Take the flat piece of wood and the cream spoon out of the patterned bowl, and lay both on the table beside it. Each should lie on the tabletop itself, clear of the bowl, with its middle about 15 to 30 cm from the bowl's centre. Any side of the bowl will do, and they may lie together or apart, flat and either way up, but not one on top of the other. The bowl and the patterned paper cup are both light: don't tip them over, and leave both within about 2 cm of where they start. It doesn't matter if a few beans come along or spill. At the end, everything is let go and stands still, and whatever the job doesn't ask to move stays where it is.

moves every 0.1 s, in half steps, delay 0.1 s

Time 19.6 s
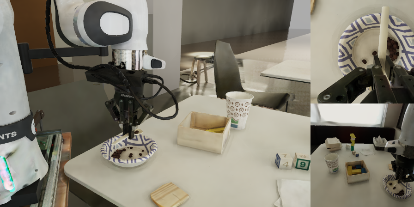C520 R479580397497599488407501537014e425421369

R496500501
hold
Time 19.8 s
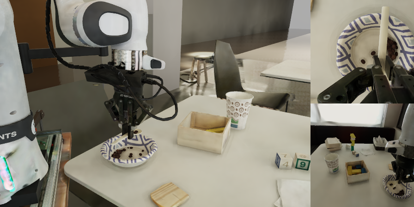C520 R478580398496599489407501537014e425421369

hold
hold
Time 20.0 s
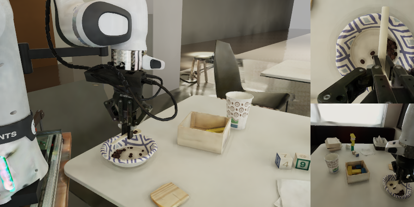C520 R478580398496599489407500537014e425421369

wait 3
R513500526503500500490
R522500552504500499490
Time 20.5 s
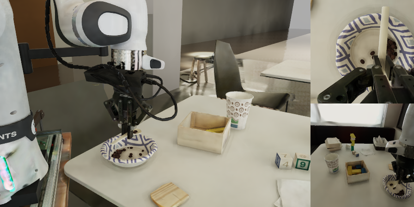C520 R478580398496599489407500537014e425421369

R545500599509500498490
R564502639512500495490
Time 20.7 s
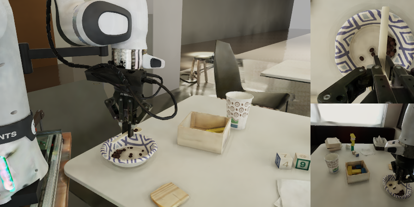C520 R479579400497599490407500537014e425421369

R576512668513500497490
R579522684513500497490
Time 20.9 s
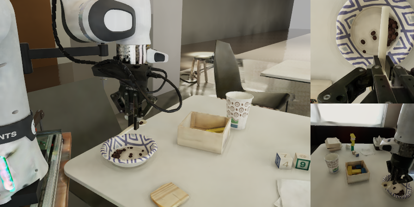C520 R485576412500600495407502536014e428421372

R576550683514502498490
R575574679514504498490
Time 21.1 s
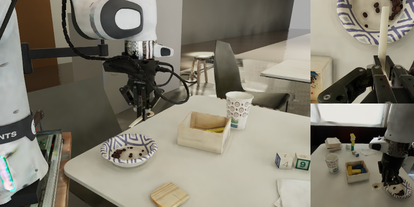C520 R489576421502600498406502535014e432422375

R557602637513506499490
R539620596513506499490
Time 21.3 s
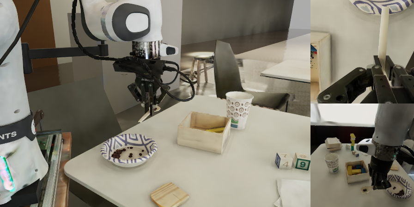C520 R494578433504600502406503535014e439425381

R522612555508506503490
R512592529504504502490
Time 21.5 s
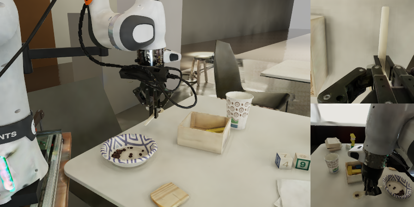C520 R496584440504600506406502535014e446429387

R509564519
R510542515
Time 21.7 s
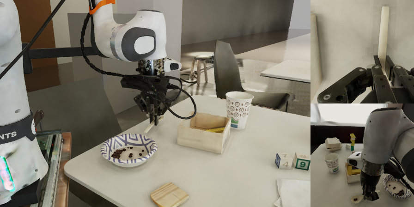C520 R497591441503600507407501536014e452432391

R508528515
R506522516
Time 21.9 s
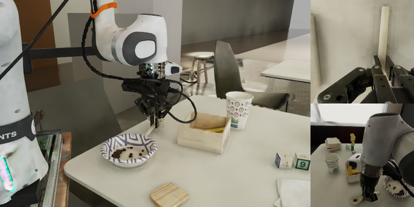C520 R497592441503600507407501536014e453433392

R505520514
R503520513
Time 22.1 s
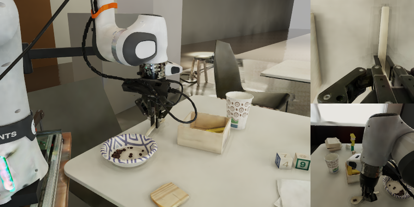C520 R497592441504600507407501536014e453433392

R502520511
R502522511
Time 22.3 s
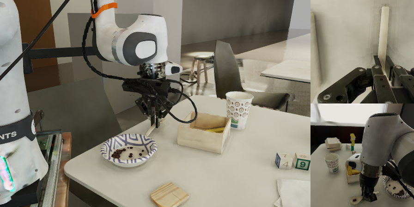C520 R497592441504600507407501536014e453434392

R502520511
R502516509
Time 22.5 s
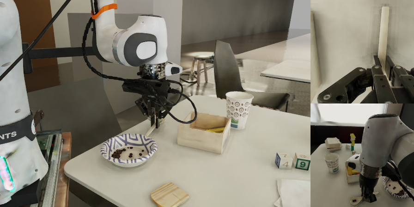C520 R497594442504600507407501536014e455434393

R501510504
hold
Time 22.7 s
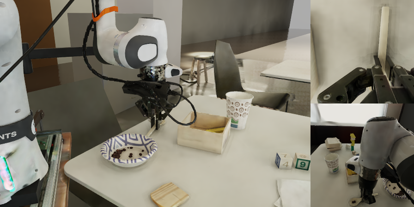C520 R497595442504600507407501537014e455435394

hold
hold
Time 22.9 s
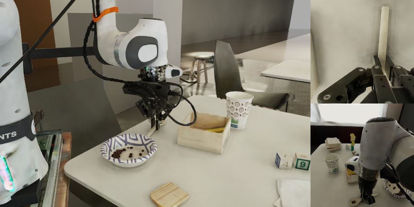C520 R497595443504600507407501537014e456435394

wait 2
R500500500500500500532
R500500500500500500532
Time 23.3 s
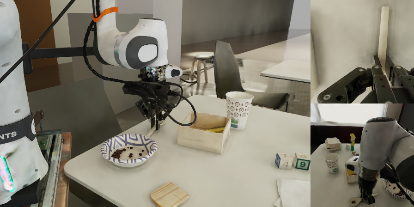C520 R497595443504600507407501537014e456435394

R500500500500500500531
R499500498500500500521
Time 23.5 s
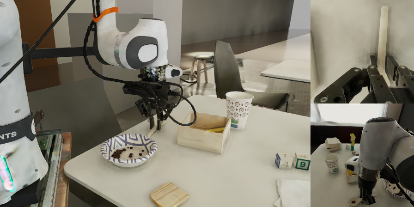C520 R497595443504600507407501537029e456436394

R500500497500500500512
hold
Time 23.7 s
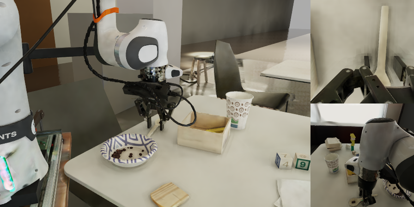C520 R497595443503600507407501537044e456436395

R499496498
R499496498
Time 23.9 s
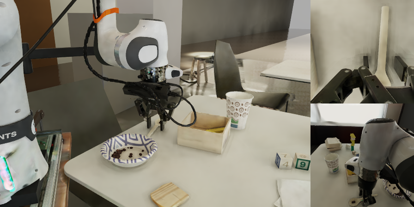C520 R498595443504600507407501537045e456436394

R499496498
R499496498
R499496498
R499496498
R499496498
R499478498
R499460498
R497428497
R493402495
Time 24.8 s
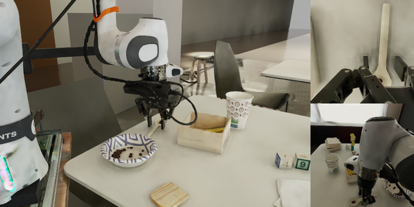C520 R498594444504600507407501537045e455435394

R491392489
R487390485
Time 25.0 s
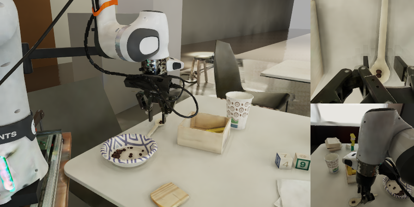C520 R499588445505600508407502537045e452432391

R484422482
R481452479
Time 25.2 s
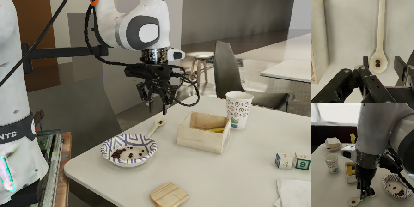C520 R500579445505600508407502538045e445428386

R480480480
R483496483
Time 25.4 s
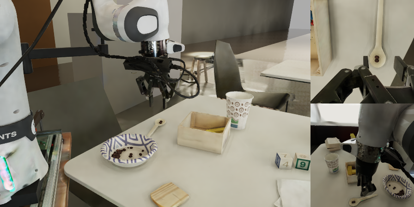C520 R499576444506600508407503538045e443427384

R485500486497498505500
R488500489
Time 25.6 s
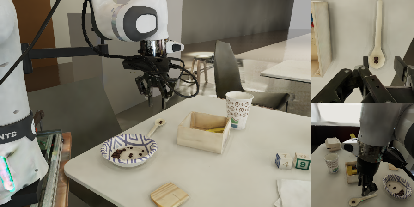C520 R499576444506600507407502537045e442426384

R491498492
R495496494
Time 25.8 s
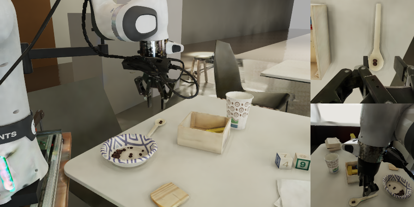C520 R498577443504600506407501537045e442426384

R497494497
R499496498
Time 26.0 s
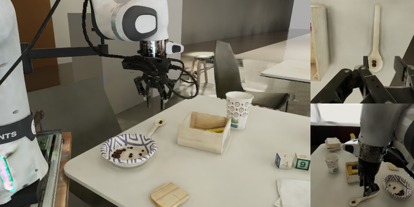C520 R498577443503600506407501537045e442426384

hold
hold
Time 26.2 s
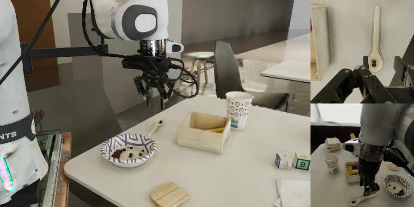C520 R497576443503600506407501537045e442426383

hold
hold
